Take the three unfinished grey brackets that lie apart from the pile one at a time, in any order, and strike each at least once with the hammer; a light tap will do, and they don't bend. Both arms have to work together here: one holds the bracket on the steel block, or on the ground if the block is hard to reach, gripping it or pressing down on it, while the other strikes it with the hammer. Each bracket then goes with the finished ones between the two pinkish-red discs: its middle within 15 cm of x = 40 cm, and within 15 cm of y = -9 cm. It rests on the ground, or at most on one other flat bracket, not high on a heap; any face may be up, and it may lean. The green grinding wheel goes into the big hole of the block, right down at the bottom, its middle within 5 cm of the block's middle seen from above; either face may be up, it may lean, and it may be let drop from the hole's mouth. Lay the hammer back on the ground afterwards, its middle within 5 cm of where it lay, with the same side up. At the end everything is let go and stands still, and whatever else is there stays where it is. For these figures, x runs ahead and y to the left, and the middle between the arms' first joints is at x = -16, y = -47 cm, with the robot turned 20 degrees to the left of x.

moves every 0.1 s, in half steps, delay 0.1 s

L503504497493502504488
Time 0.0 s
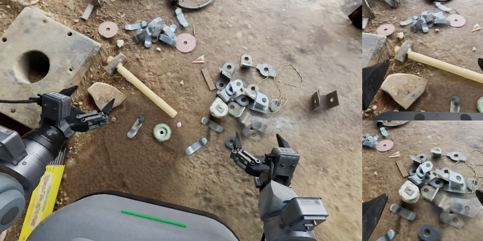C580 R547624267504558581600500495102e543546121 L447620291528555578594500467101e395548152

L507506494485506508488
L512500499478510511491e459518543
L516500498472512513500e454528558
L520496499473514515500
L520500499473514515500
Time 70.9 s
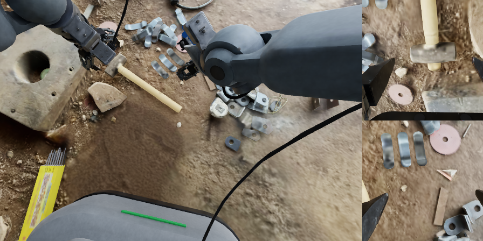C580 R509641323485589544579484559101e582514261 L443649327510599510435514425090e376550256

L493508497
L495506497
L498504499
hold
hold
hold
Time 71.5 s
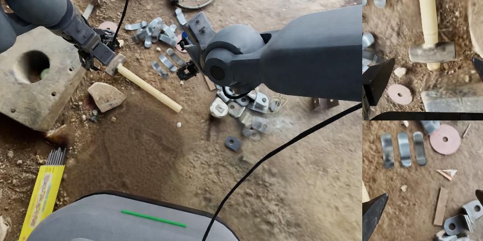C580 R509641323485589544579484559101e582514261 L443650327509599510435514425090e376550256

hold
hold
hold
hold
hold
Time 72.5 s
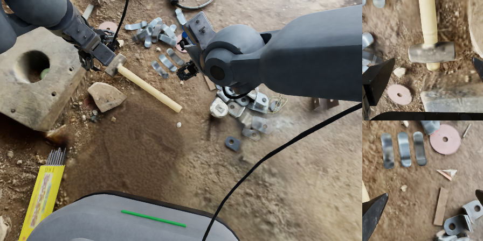C580 R509641323485589544579484559101e582514261 L442650326509599510435514425090e376550256

hold
hold
hold
hold
hold
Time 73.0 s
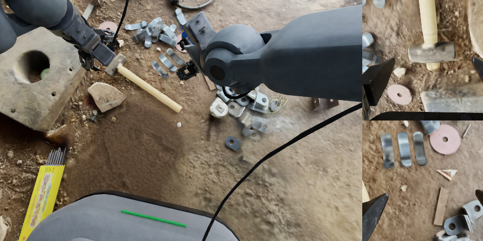C580 R509641323485589544579484559101e582514261 L442650326509599510435514425090e376550256

done
